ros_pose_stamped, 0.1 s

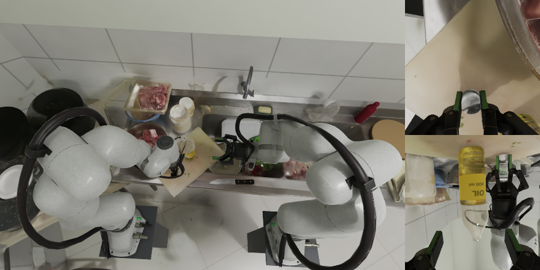R 331 -28 468, 14 95 -26, -99 15 0, 91. L 265 166 324, 0 -1 -100, 100 9 0, 30. Camera -113 -3 1473, 46 3 -89, 4 -100 -1
right_pose: {position: {x: 0.3306, y: -0.0285, z: 0.4684}, orientation: {x: -0.519, y: 0.601, z: 0.397, w: 0.460}}
right_gripper: {position: 0.0908}
left_pose: {position: {x: 0.2649, y: 0.1664, z: 0.3240}, orientation: {x: 0.674, y: 0.739, z: -0.003, w: 0.003}}
left_gripper: {position: 0.0296}

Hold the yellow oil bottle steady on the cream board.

right_pose: {position: {x: 0.3314, y: -0.0266, z: 0.4674}, orientation: {x: -0.519, y: 0.601, z: 0.397, w: 0.460}}
left_pose: {position: {x: 0.2622, y: 0.1688, z: 0.3222}, orientation: {x: 0.671, y: 0.741, z: 0.000, w: 0.001}}
left_gripper: {position: 0.0502}
